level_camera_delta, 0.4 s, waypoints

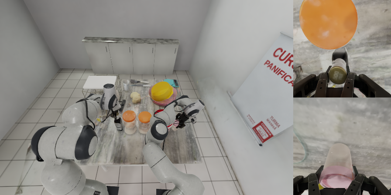R 325 1047 652, -43 90 -5, 12 0 -99, 71. L -238 903 639, 0 100 -1, -15 -1 -99, 38. Camera 1129, 3 72 70, 100 -3 0

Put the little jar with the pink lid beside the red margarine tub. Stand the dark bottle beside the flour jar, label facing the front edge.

R500511499500500500480 L503512508500500500477
